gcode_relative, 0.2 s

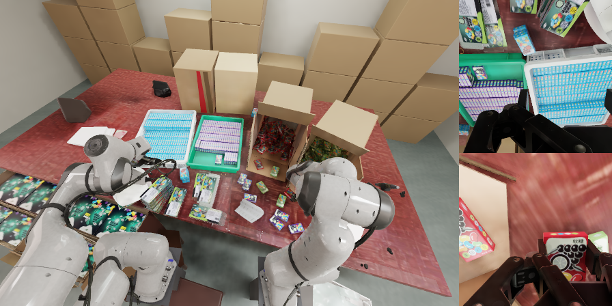R 409 -427 66, 7 17 -98, -76 65 6, 46. L 353 360 394, 47 2 -88, 2 100 3, 88. Camera -114 -45 1078, 64 4 -77, 9 -100 2

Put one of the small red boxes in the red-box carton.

T1 G91 G1 X1.8 Y23.7 Z12.3 A0.0 B-1.0 C-4.3 S5.4
